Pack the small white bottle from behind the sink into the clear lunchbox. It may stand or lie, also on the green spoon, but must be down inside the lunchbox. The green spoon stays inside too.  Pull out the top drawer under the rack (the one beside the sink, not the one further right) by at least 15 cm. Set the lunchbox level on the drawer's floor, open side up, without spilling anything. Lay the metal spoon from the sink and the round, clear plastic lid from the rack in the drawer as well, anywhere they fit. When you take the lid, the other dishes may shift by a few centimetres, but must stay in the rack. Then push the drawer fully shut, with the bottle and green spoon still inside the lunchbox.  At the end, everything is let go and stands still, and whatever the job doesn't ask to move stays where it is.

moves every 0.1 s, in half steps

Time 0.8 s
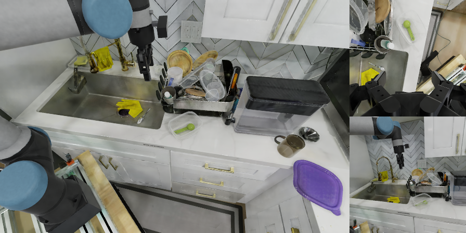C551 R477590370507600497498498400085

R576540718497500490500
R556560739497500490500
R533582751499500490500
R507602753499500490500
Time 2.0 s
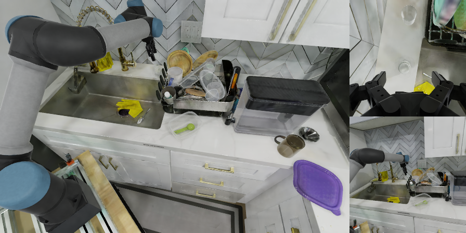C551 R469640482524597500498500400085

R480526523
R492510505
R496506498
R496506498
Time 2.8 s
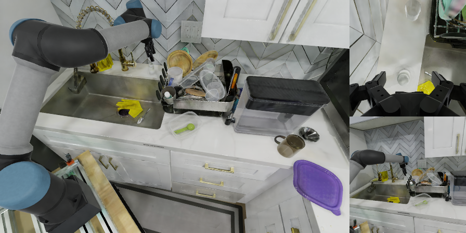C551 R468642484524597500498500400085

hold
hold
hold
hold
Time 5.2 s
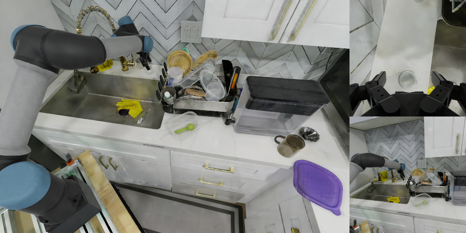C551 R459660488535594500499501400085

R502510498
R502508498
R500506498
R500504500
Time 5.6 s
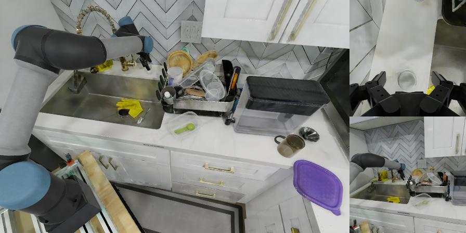C551 R459661488535594500498500400085

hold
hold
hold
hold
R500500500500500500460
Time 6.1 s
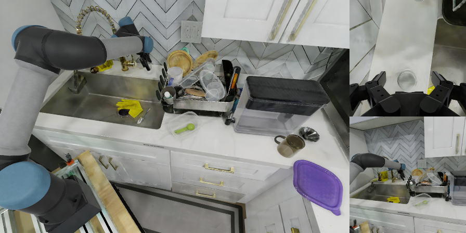C551 R459661488534594500498500400085

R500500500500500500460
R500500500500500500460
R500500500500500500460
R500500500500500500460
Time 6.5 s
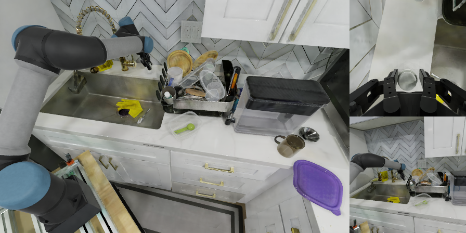C551 R459661488534594500498500400038

R500500500500500500460
R500500500500500500465
R500500500500500500465
R500500500500500500465
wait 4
R498478498
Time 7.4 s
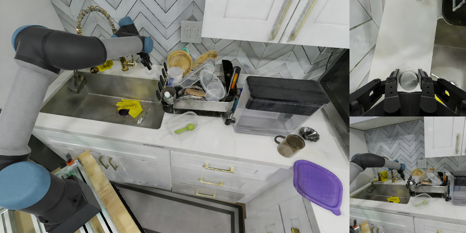C551 R459661488534594500498500400035

R496454494
R495418484500494500490
R492394473500488500490
R491402455500474500490
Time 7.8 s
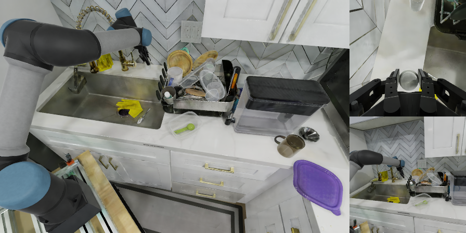C551 R458648484534594501504499400035

R490422441500464500490
R491440433502456500490
R491444433502456500490
R493448435502456500490
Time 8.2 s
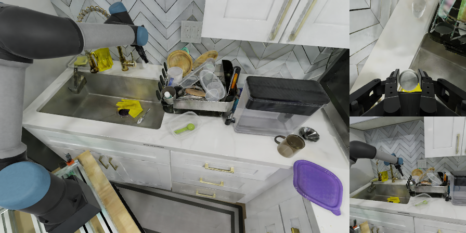C551 R457638473532594510530500404035

R493450435500456498490
R491450435502456498490
R491450433502456498490
R491450433502456500490
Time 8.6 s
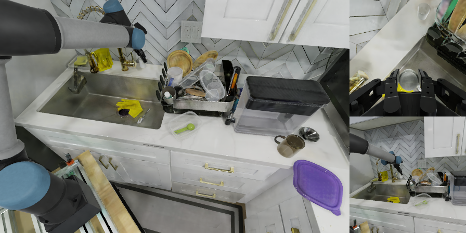C551 R455631461528594518555500416035

R491450433500456500490
R491452433500456500490
R491450435502458500490
R491452433502458498490
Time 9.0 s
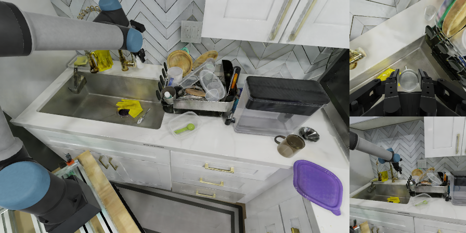C551 R454623449522594525576500435035

R491452433502456498490
R491452433500456498490
R491452433500456500490
R489452433500456500490
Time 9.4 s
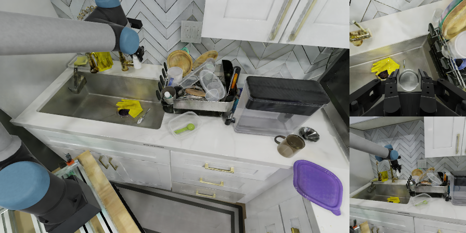C551 R452615437514594530591500458035

R489454431502456500490
R489454433502458500490
R491458435502460500490
R492464447500466498490
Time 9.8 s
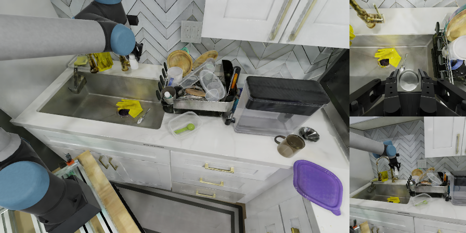C551 R451608425505594534599500483035

R493472455500472498490
R496484476500486500490
R497492488
R498496498
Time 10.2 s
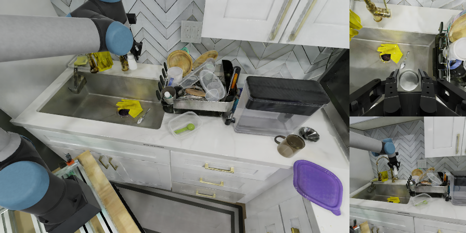C551 R450605421502594534600501492035

R498496498
R498496498
hold
hold
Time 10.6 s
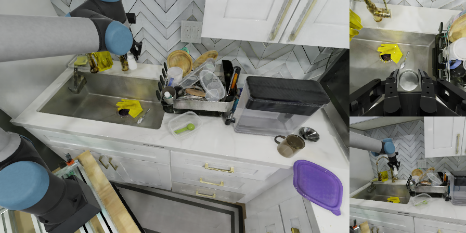C551 R450605421502594534600500492035

hold
R504500496
R521502488498496498490
R544504473496492498490
R568506455496490498490
R587506440496488500490
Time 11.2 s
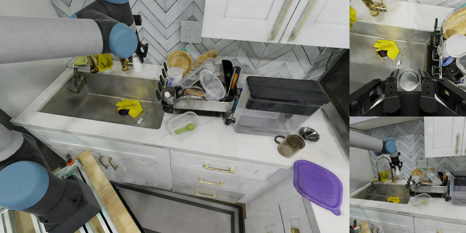C551 R459606415502595532600499497035

R602506425496486500490
R609506414494482502490
R614506402496482502490
R612506392498480502490
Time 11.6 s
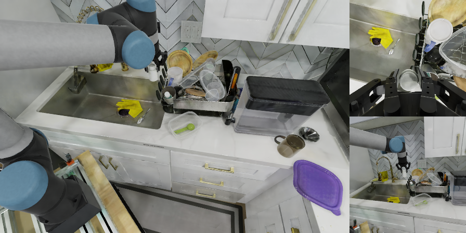C551 R478607399498596529600500508035

R609506386500480500490
R601504381500480502490
R591502382502482502490
R581500384504482502490
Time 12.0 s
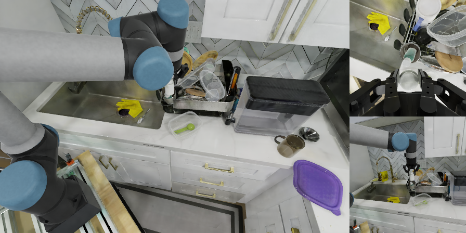C551 R495608377493595529598501520035

R568500393506484500490
R557500404506486500490
R544500421506490500490
R533498438504492500490
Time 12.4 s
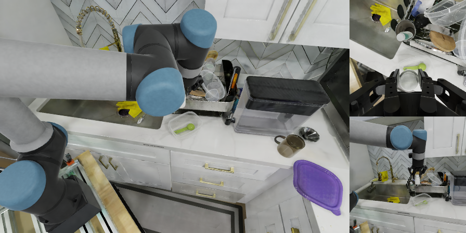C551 R505608360490594532596501528035

R521498461
R511500485
R506500496
R504500500
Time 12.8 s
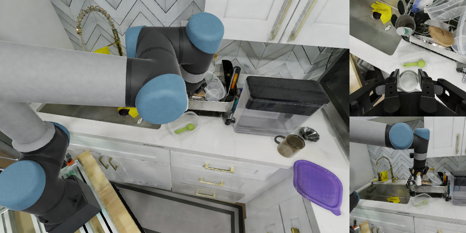C551 R506607357490594532596500529035

hold
R504502502
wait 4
R504514502
R514552503
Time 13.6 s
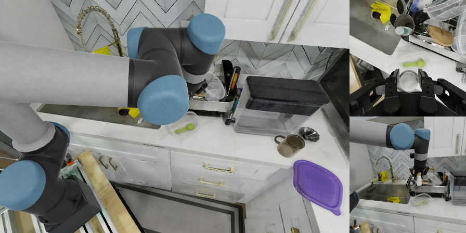C551 R507609357490594532596500529035

R524606506
R525654508
R518680507
R506684506
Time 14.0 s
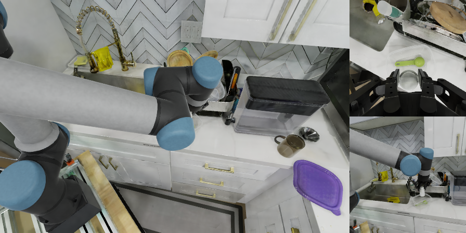C551 R512636358490594532596500529035

R492668505
R482636503
R482590501
R488542501
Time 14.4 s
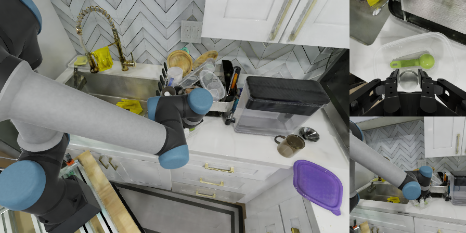C551 R510657358490594532596500529035

R494514502
R494504502
R494502500
R494502500
R494502502
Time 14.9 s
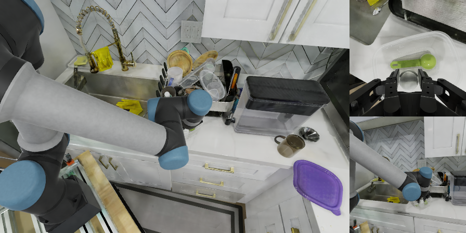C551 R510658358490594532596500529035

hold
hold
hold
hold
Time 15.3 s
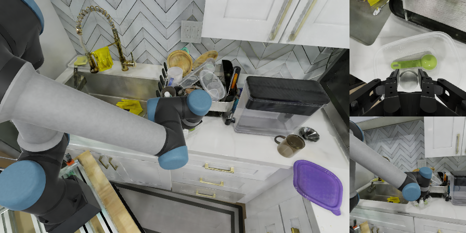C551 R510659358490594532596500529035

R500498500502498500514
R500498500502498500509
R500498498500500500509
hold
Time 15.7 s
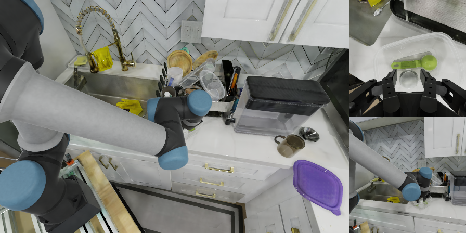C551 R509658358490594533596500529044

R500476498
R498456498
R499420492502504500500
R501402486502510500500
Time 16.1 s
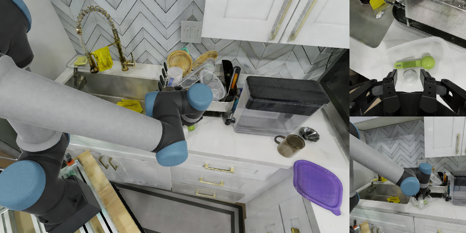C551 R509649358490594533596501528044

R506414472504524502500
R511442463504534504500
R513466455506542506500
R513468455504542506500
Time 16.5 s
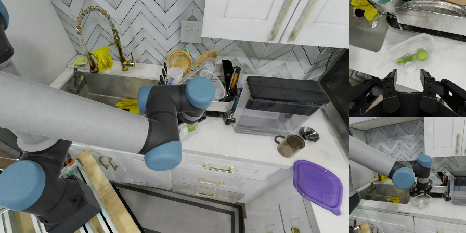C551 R510639351494593537600503508044

R512470453506542506500
R512470453506542504500
R512472453506542504500
R511472455504542506500
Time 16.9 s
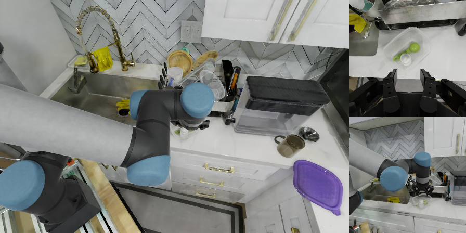C551 R512633343502591540598506481044

R511472455506542506500
R511472455506542506500
R512472453506542506500
R512472453506542506500
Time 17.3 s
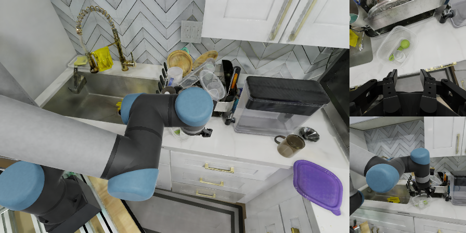C551 R514628335509590542589511457044

R512472453506542506500
R511474455506542506500
R511474455504540506500
R509474457504540506500
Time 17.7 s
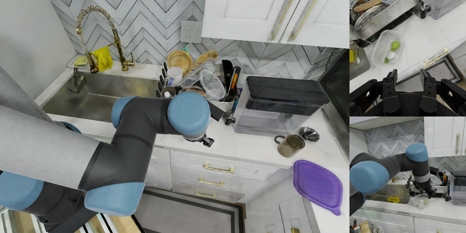C551 R516623327516590541575516436044

R509478463504532504500
R506484470504526504500
R503492482502514502500
R501498492500506500500
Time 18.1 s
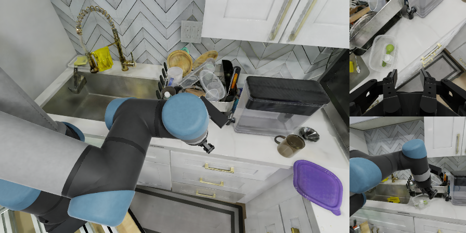C551 R517620323520589540565519426044

hold
hold
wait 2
R508506497502502502500
R526520496506508506500
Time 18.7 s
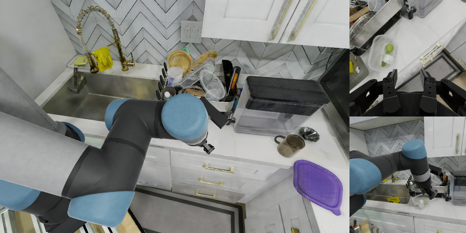C551 R518621322520589541564519426044

R553542494509516511500
R579570492513526517500
R597596487516532521500
R607622486520538526500
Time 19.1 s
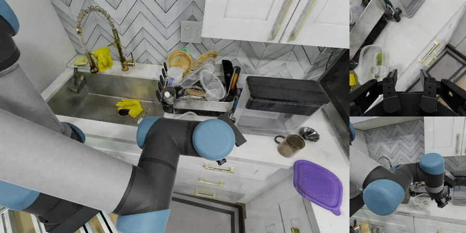C551 R531635321518588545549532419044

R609644486522540528500
R603666488524542530500
R593680489524542532500
R577688490522542532500
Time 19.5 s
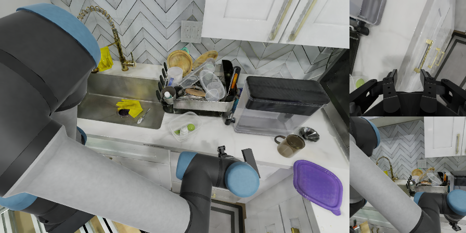C551 R549665319514583553518551416044

R561684492520540532500
R542674495518536529500
R528650500516530525500
R516618501513522519500
